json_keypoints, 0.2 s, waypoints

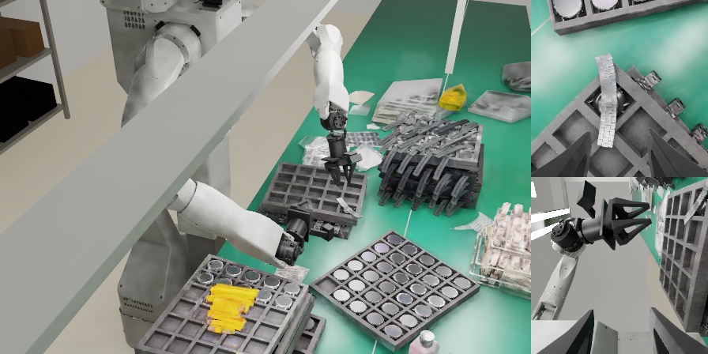R 477 -254 243, 1 100 0, 0 0 -100, 43. L 529 -2 190, 30 -26 -92, -66 -75 0, 43. Base. Camera 848 -1642 1337, -28 78 -56, 94 34 0
{"right": {"points": [475.4, -374.3, 243.0, 476.9, -254.3, 274.5, 476.9, -254.3, 211.4]}, "left": {"points": [493.9, 30.1, 300.0, 508.6, -25.2, 189.9, 550.2, 22.2, 189.7]}, "base": [0.0, 0.0, 0.000]}

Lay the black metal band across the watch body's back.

{"done": true}
